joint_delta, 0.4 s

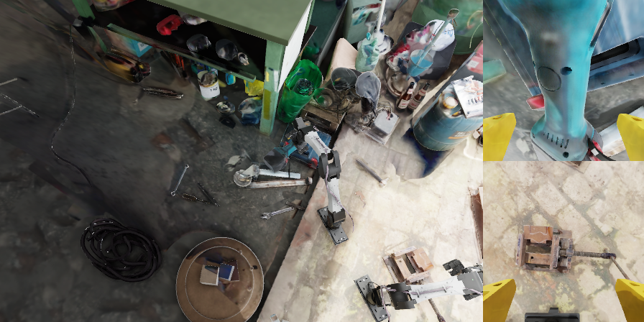R joints -12 77 97 -85 -5 -12, 271 -242 374, 44 0 -90, 3 -100 1, 94. L joints 88 134 114 -56 0 72, 16 714 121, 0 25 -97, 28 -93 -24, 94. Camera -633 -22 1775, 17 41 -90, 93 -38 0

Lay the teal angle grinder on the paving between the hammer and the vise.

L500548469590508510500
